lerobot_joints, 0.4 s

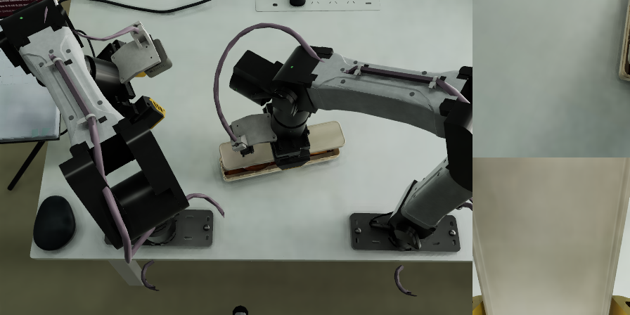R joints 58 92 63 -61 1 -45, 149 2 69, 1 -1 -100, 97 23 1, 56. L joints 34 71 63 -89 38 101, 191 236 182, 26 -56 -79, -90 -43 1, 79. Camera -186 87 851, 36 0 -93, 2 -100 1
{"right_j1.pos": 57.8, "right_j2.pos": 92.2, "right_j3.pos": 63.0, "right_j4.pos": -60.8, "right_j5.pos": 1.3, "right_j6.pos": -45.4, "right_grip.pos": 59, "left_j1.pos": 33.9, "left_j2.pos": 71.4, "left_j3.pos": 62.7, "left_j4.pos": -88.9, "left_j5.pos": 38.0, "left_j6.pos": 101.2, "left_grip.pos": 84}

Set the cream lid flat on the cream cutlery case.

{"right_j1.pos": 58.2, "right_j2.pos": 93.3, "right_j3.pos": 60.8, "right_j4.pos": -58.6, "right_j5.pos": 0.8, "right_j6.pos": -45.7, "right_grip.pos": 47, "left_j1.pos": 33.7, "left_j2.pos": 71.7, "left_j3.pos": 62.6, "left_j4.pos": -88.6, "left_j5.pos": 37.5, "left_j6.pos": 101.2, "left_grip.pos": 85}
